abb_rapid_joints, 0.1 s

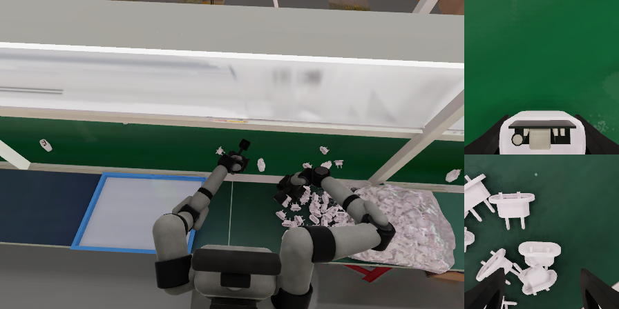R joints -45 62 -62 -98 -20 -24 -66, 366 -207 81, -19 17 -97, 66 75 0, 57. L joints -17 0 -27 -78 12 55 1, 565 -3 24, 51 -25 -82, -46 -89 -1, 48. Camera -83 1 1221, 49 3 -87, 6 -100 0
T_ROB_R: MoveAbsJ [-44.5,61.6,-61.6,-97.9,-20.3,-24.4,-66.4], vmax, fine, tool0;
T_ROB_R: g_MoveTo 56.7;
T_ROB_L: MoveAbsJ [-17.1,0.0,-27.4,-77.6,12.4,54.8,1.0], vmax, fine, tool0;
T_ROB_L: g_MoveTo 48.4;

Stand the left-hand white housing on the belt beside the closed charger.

T_ROB_R: MoveAbsJ [-44.4,61.6,-61.8,-98.0,-20.4,-24.3,-66.2], vmax, fine, tool0;
T_ROB_R: g_MoveTo 57.1;
T_ROB_L: MoveAbsJ [-17.0,-0.1,-27.3,-77.6,12.3,54.9,1.0], vmax, fine, tool0;
T_ROB_L: g_MoveTo 44.3;
